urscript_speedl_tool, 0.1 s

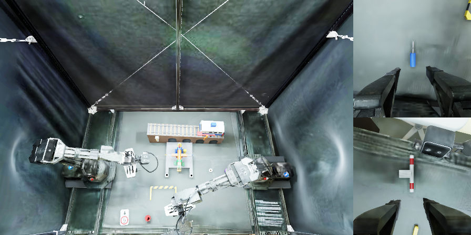R 24 1165 10, 6 97 -25, -97 0 -24, 32. L -238 1133 243, 12 99 3, 18 1 -98, 37. Camera 1228, 0 90 44, 100 0 0

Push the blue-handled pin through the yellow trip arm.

speedl(in_tool([0.000, 0.000, 0.000, 0.01, -0.01, 0.02]), a=5) # right
rq_move(130) # right
speedl(in_tool([-0.027, 0.002, 0.028, 0.03, 0.01, 0.07]), a=5) # left
rq_move(106) # left
